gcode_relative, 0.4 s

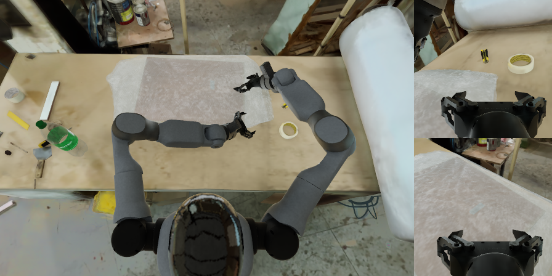R 748 -182 161, 50 50 -70, 70 -71 0, 102. L 538 -239 109, 52 -69 -51, -85 -46 -25, 102. Camera 18 4 1076, 40 -1 -92, 1 -100 1

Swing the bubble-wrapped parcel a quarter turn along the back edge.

M2
